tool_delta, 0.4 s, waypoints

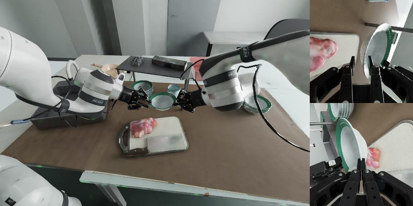R 96 448 515, -68 61 42, 51 80 -32, 4. L -49 462 537, 77 61 18, 56 -79 25, 31. Camera 623, -1 65 76, 100 2 0

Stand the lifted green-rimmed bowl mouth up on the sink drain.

R500500500500500500496 L497504503498502501470
